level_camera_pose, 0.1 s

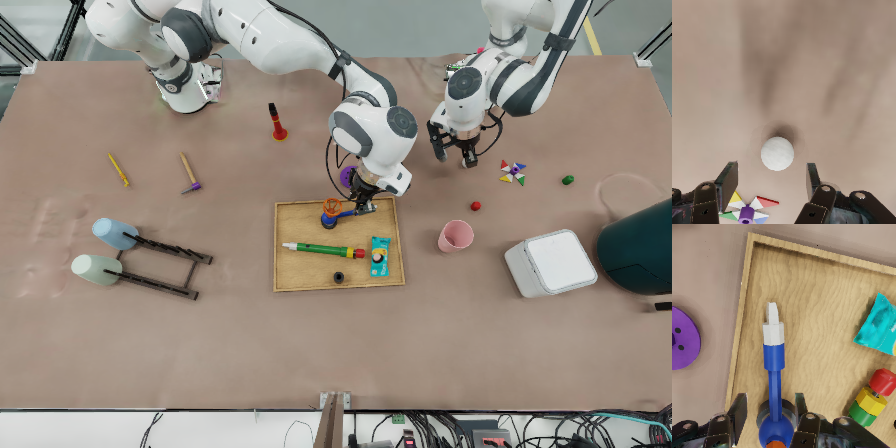R 38 844 368, -24 97 -7, 29 0 -96, 41. L 392 858 540, 38 92 8, -16 -1 99, 57. Camera 933, -2 94 34, 100 2 0
R509711342476597493529500404041 L598714385538592508484499599057

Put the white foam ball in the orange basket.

R509711342476597493529500404040 L598716386537593507483500598057
